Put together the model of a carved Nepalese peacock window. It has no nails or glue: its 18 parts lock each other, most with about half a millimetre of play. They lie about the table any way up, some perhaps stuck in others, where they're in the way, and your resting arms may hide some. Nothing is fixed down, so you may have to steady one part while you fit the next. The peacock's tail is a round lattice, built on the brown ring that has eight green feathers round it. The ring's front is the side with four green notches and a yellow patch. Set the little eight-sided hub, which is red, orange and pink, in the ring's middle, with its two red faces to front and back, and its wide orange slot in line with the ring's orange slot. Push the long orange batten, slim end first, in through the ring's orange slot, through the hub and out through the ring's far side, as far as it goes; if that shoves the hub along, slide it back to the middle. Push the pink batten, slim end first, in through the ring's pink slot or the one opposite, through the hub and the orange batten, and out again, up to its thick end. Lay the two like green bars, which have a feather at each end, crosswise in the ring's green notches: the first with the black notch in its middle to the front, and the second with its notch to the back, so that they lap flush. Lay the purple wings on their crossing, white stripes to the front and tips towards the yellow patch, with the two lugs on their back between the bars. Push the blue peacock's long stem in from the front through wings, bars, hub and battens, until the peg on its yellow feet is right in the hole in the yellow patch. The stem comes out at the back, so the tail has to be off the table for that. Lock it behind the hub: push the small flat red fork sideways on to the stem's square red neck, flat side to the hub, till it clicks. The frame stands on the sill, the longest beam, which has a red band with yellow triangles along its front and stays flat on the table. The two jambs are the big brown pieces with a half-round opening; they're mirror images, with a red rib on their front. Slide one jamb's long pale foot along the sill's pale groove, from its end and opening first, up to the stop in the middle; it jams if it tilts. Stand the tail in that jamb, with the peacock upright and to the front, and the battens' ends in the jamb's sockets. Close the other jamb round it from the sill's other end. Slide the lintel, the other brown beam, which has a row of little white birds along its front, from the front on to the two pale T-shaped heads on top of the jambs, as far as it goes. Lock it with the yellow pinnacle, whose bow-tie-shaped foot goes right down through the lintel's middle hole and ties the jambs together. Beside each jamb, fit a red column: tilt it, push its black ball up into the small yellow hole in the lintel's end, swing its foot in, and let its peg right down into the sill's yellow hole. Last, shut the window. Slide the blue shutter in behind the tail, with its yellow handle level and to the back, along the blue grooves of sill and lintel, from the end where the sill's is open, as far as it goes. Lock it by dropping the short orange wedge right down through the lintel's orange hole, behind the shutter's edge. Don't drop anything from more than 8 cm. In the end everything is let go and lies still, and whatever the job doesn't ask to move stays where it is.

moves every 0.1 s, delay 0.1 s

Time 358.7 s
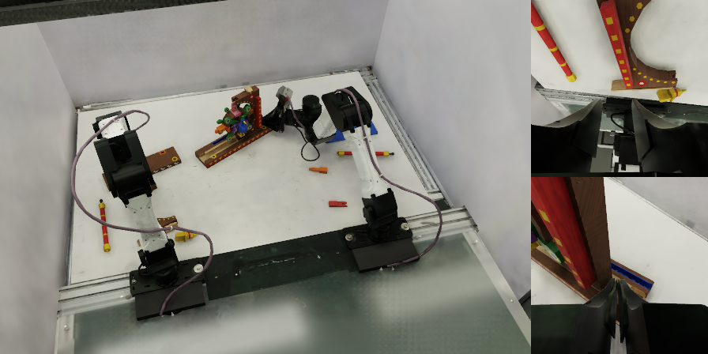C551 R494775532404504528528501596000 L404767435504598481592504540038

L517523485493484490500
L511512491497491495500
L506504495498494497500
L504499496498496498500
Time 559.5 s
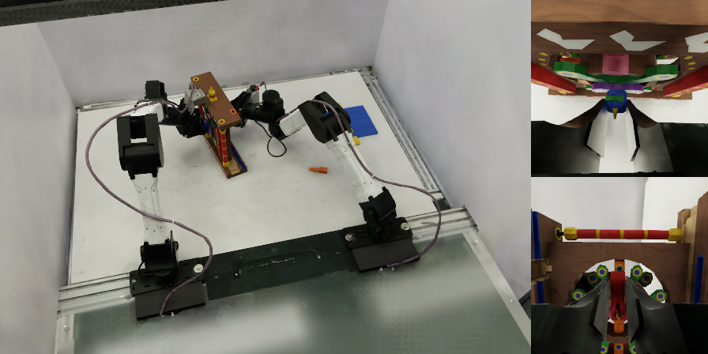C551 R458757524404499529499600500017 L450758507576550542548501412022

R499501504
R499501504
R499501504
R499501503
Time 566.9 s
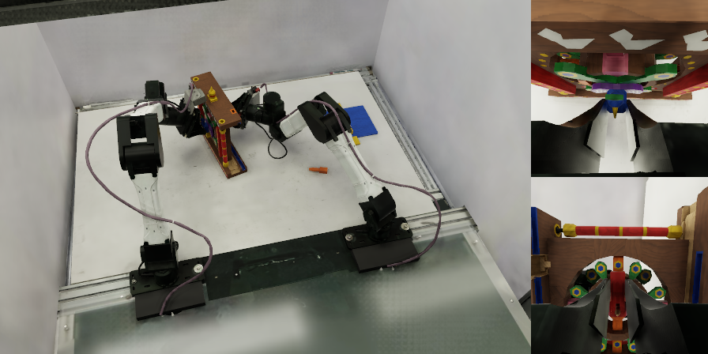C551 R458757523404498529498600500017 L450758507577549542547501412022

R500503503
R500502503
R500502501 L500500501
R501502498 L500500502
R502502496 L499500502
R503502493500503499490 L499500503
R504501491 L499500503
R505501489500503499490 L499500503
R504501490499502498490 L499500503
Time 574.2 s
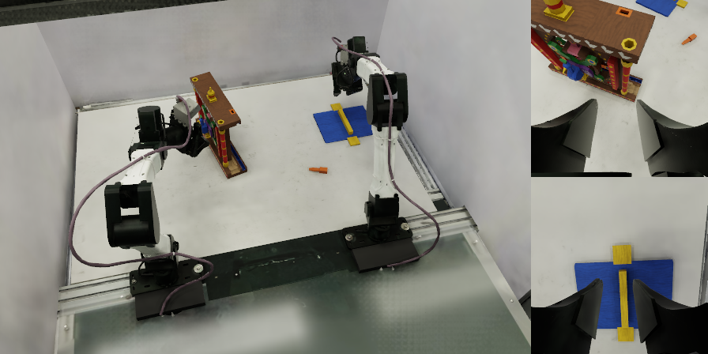C551 R568767554486581557598504520038 L453735476562534570575500434050

R503537483488495494500
R501525485491496496500
R500521486492497497500
R499521486492497498500
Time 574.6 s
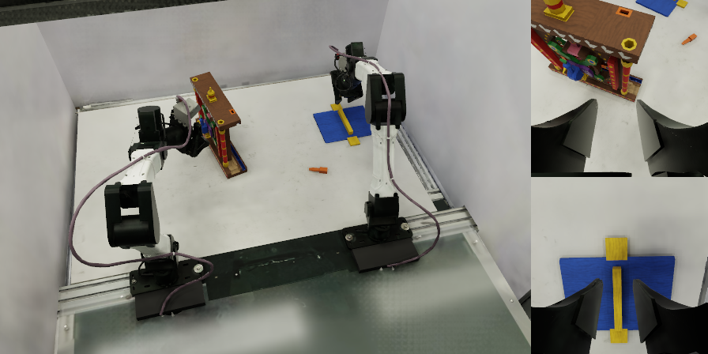C551 R568770553487583554598501521038 L453735476562534570575500434050

R499521486492497498500
R499521486492498498500
R499520487493498499500
R498516490494499499500
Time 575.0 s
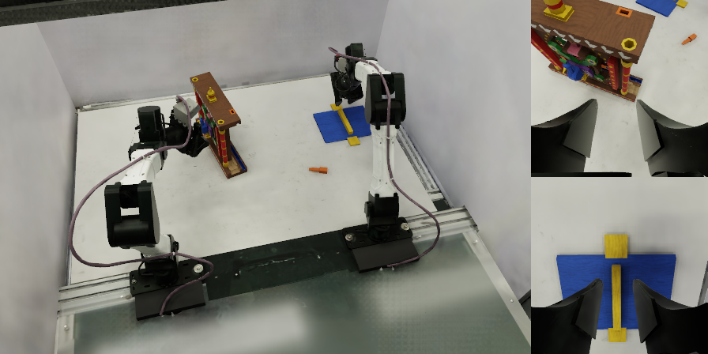C551 R569772552487585552597500523038 L453735476562534570575500434050

R498510493496499500500
R498505495
R499502497
hold
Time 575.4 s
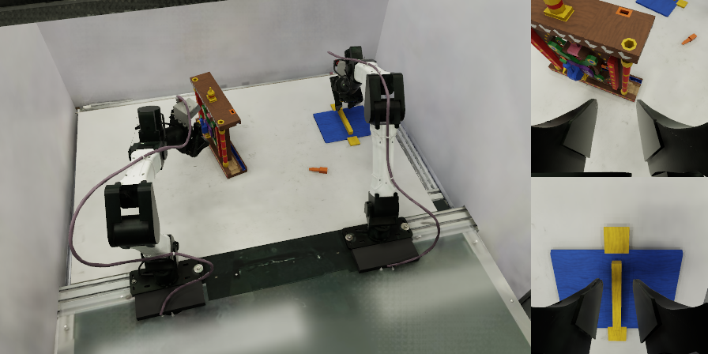C551 R569775550488587548597501523038 L453735476562534570575500434050

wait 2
R499498501
R499498501
R499498501
R499498501
R499498501
R500498501
R500498501
R500499499498500499500
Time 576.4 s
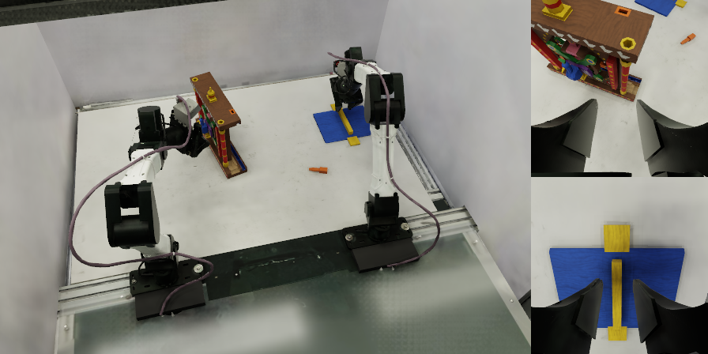C551 R569776550488587547597501523038 L453735475563534570575500433050

R501500497495500498500
R501500495492500498500
R501499497491500497500
R501499497490500497500
R501499494489500496500
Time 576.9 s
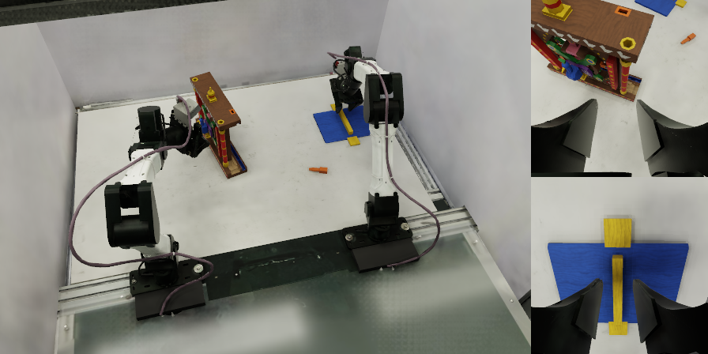C551 R569777548488590541597502523038 L453735475563534570575500433050

R501500492488500496500
R502500491488500496500
R502500490489500496500
R502500490489500496500
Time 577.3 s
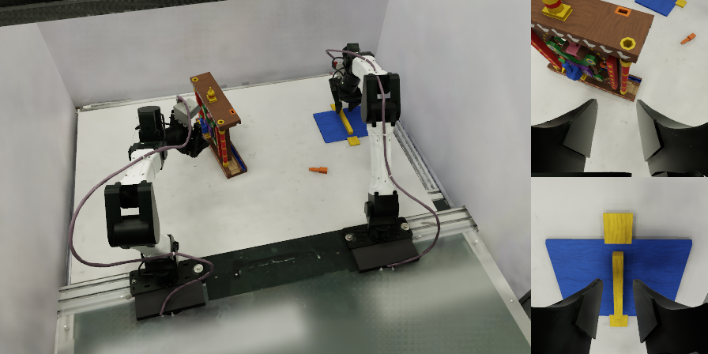C551 R569777547490594531597502523038 L453735475563534570575500433050

R502500492492500496500
R501499495495500497500
R501499496497500497500
R501498499
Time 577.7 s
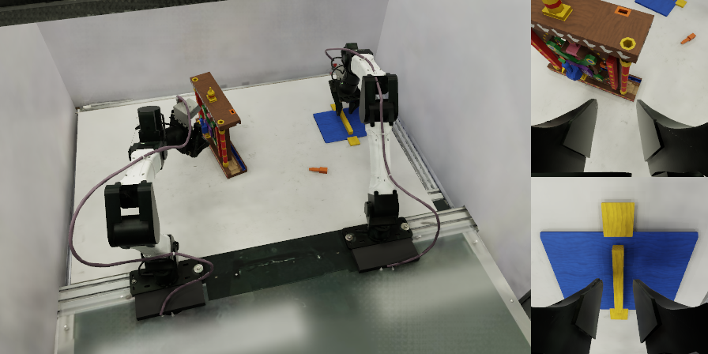C551 R570778545492596525597502523038 L453735475563534570575500433050

R501497501
R500497502
R500497502
hold
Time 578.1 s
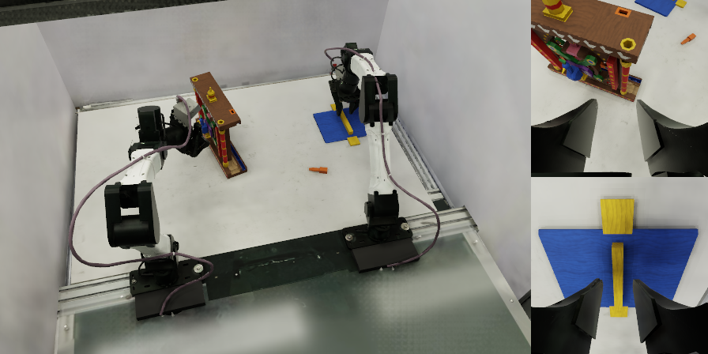C551 R570777545493597525597501523038 L453735475563534570575500433050

hold
hold
hold
R500501501
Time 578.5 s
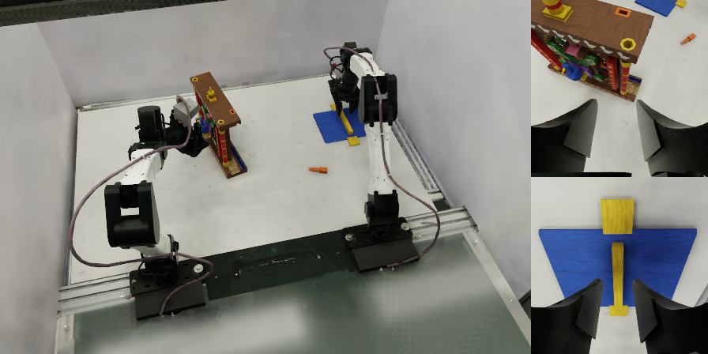C551 R570777545494597524597500523038 L453735475563534570575500433050

R500502502
R500506502
R500509503
R500508503
R500509504
R500510504
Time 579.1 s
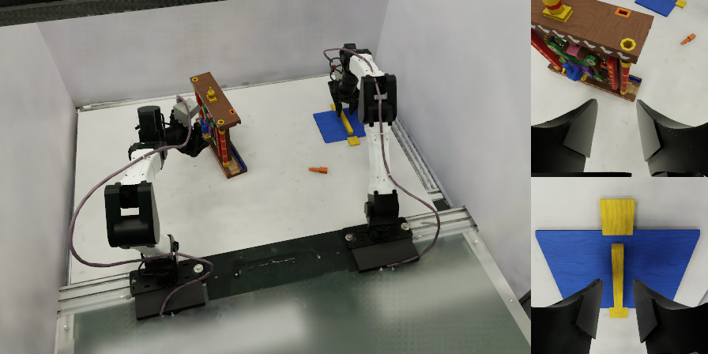C551 R570779545494597523597500523038 L453735475563534570575500433050

R500510505
R500512504
R500514503
R500514502
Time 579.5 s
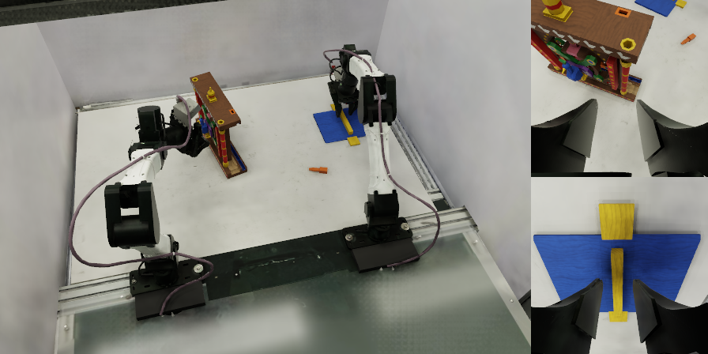C551 R570780546494597525597500523038 L453735475563534570575500433050

R500512500
R500511499
R500510498
R500510497
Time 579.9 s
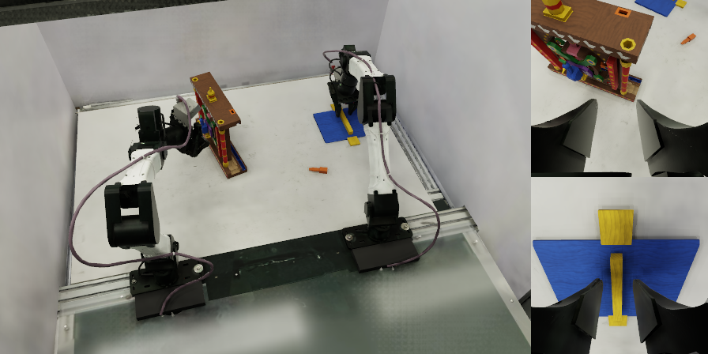C551 R570781547494596526597500523038 L453735475563534570575500433050

R500510497
R500508497
R500505499
hold
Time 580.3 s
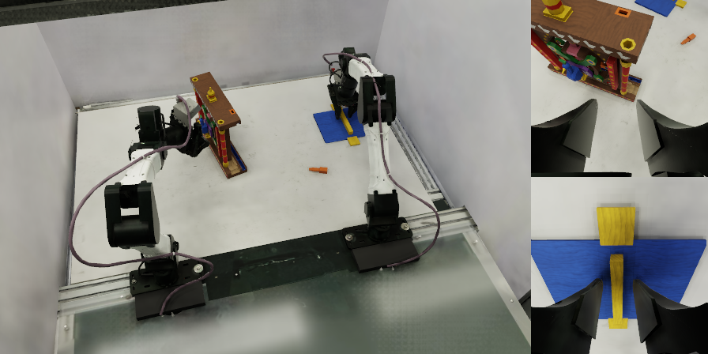C551 R570783546494597524597500523038 L453735475563534570575500433050

hold
hold
R500500499499500500461
R500500499499500500461
